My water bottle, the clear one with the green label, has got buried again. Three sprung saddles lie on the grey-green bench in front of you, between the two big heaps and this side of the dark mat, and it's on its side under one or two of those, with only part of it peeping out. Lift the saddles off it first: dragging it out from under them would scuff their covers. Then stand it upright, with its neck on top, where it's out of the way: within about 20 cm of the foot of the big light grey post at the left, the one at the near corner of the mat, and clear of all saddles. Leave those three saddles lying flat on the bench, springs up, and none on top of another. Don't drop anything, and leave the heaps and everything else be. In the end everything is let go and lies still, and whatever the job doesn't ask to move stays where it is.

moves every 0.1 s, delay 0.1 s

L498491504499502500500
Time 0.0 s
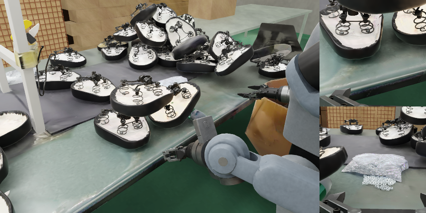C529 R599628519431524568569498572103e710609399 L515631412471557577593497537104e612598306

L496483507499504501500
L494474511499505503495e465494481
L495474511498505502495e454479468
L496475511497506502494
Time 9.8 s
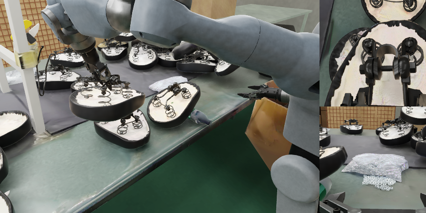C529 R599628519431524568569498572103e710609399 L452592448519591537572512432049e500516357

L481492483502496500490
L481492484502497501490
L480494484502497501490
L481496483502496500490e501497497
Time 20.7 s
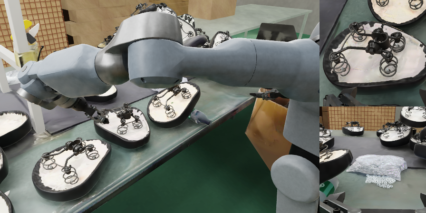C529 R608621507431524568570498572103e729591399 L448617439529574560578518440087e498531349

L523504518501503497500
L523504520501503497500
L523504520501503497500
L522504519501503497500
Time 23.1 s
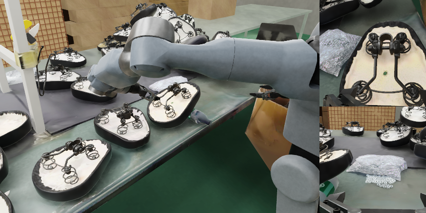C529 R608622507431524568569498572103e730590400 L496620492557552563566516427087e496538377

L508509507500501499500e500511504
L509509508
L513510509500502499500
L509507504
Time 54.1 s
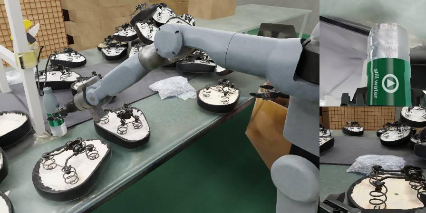C529 R608622507431524568569498572103e730590400 L384637469420552529467501406055e510542416

L497504503
L497503502e498508496
L497502502499500501490e497507496
L497502501
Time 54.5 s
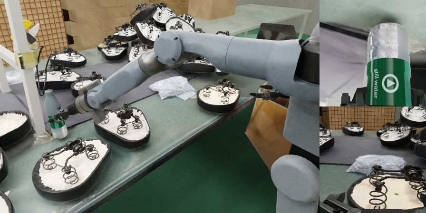C529 R608622507431524568569498572103e730590400 L384640470420552529466500406055e510546416

L497503501
L497503501
L498500500
L498497500
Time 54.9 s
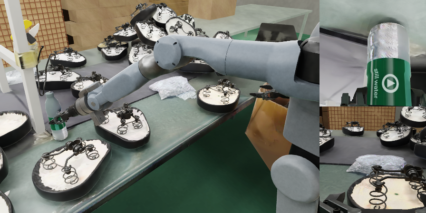C529 R608622507431524568569498572103e730590400 L384642471420552529466499406055e510548415

L497496500
L498497500
L498497500
L498497500
L498497500
L498497500
L498497500
L498498500
L498498500
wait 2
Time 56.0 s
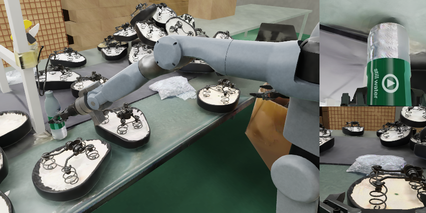C529 R608622507431524568569498572103e730590400 L383641471419551529466500406055e510549415

hold
L500503500
L500505500
L501507500
L501505500
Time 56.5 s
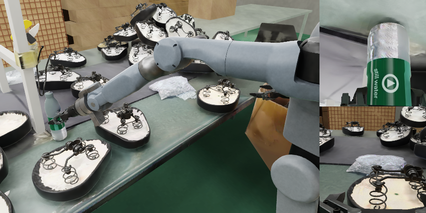C529 R608622507431524568569498572103e730590400 L383642471419551528466499406055e510550415

L500504501
L500504501
L500506501
L500505501
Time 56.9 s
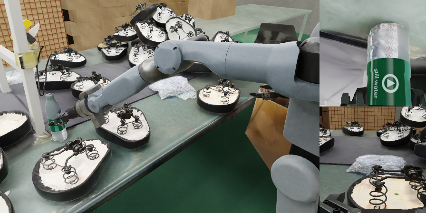C529 R608622507431524568569498572103e730590400 L383644471419551528466499406055e510552415

L500500500
L500500500
hold
hold
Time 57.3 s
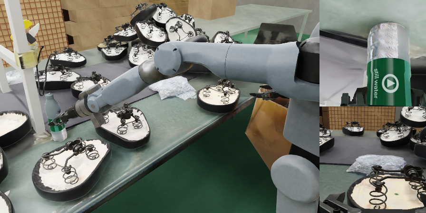C529 R608622507431524568569498572103e730590400 L383644471419551528466499406055e510553415

L500501500500500501540
L500501500500500501540
L501502499500500500540
L502504499500500499525
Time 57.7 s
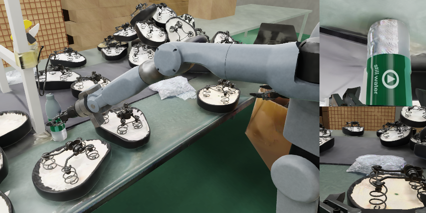C529 R608622507431524568569498572103e730590400 L382643471418550529467499406085e510553415

L503504499500500499511
L503504499
L502505499
L503506499
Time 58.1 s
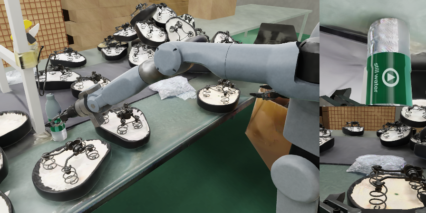C529 R608622507431524568569498572103e730590400 L382643471418550529467499406102e510553415

L503505499
L511500496
L518495493
L525493492
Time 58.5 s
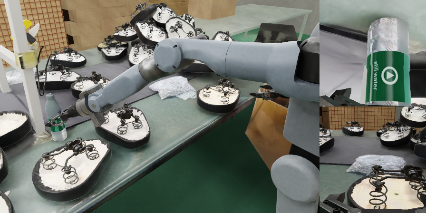C529 R608622507431524568569498572103e730590400 L383641471418549529467500406102e510548416

L527495489
L527494489498500498500
L526491490
L525488491e501465493
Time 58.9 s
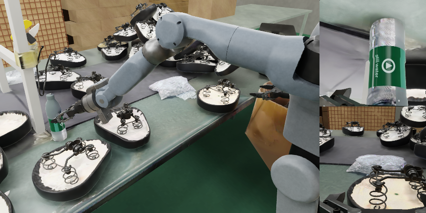C529 R608622507431524568569498572103e730590400 L392634468418549529467500406102e511533417

L523487490e500467490
L516496493
L509504497
L505507498
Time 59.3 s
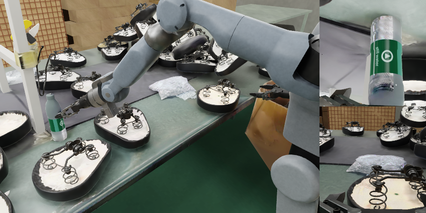C529 R608622507431524568569498572103e730590400 L398629465418549528467499406102e512523415

L504505499
L504505499
L503504499
L502503500
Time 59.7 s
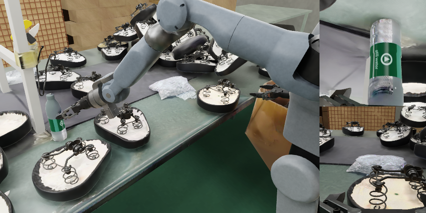C529 R608622507431524568569498572103e730590400 L398630465418550528467499406102e512523415

L502503500
L502503500
L502503500
L502503500
L501502500
L501502500
L501502500
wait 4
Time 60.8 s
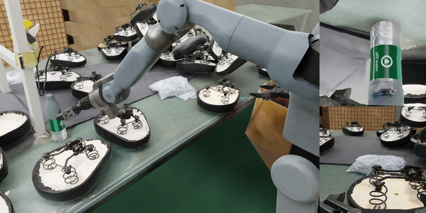C529 R608621507431524568569498572103e730590400 L399630465418550528467499406102e512523415

hold
hold
hold
hold
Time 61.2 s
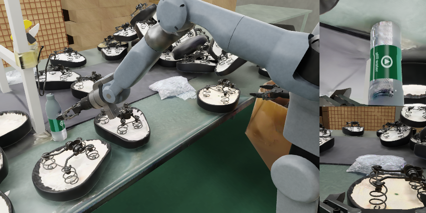C529 R608621507431524568569498572103e730590400 L399630465418550528467499406102e512523415

hold
hold
hold
hold
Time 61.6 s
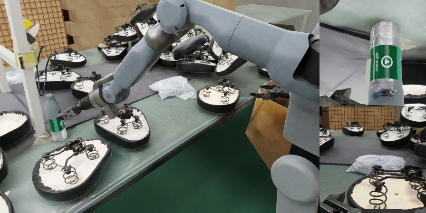C529 R608621507431524568569498572103e730590400 L399630465418550528467499406102e512523415

hold
hold
hold
hold
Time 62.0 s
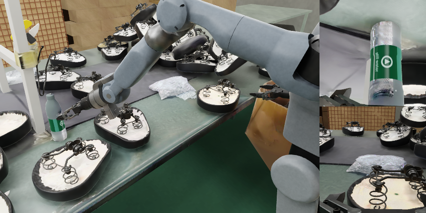C529 R608621507431524568569498572103e730590400 L399630465418550528467499406102e512523415

done
